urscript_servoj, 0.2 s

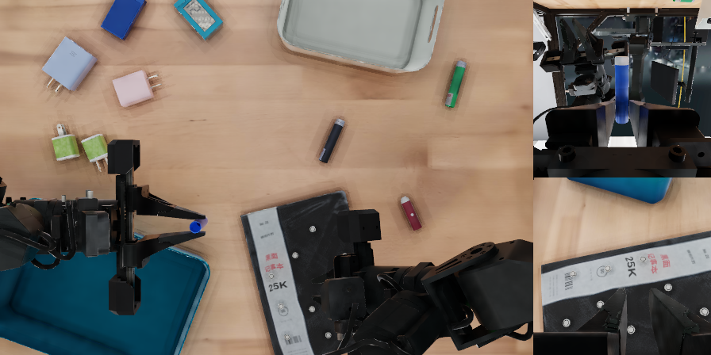R joints 29 96 55 -11 9 23, -167 -76 90, -13 62 -77, 99 6 -12, 16. L joints -18 90 20 69 -18 -1, -76 70 176, -1 -100 -3, 100 -1 0, 14. Camera 4 -3 858, -4 -1 -100, -1 -100 1
servoj([0.5046, 1.6712, 0.9553, -0.1929, 0.1624, 0.4058]) # right
rq_move(205) # right
servoj([-0.3138, 1.5691, 0.3453, 1.2062, -0.3171, -0.0132]) # left
rq_move(211) # left

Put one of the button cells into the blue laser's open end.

servoj([0.5633, 1.7451, 1.0871, -0.4338, 0.1523, 0.4901]) # right
servoj([-0.3130, 1.5691, 0.3453, 1.2062, -0.3171, -0.0132]) # left
rq_move(255) # left
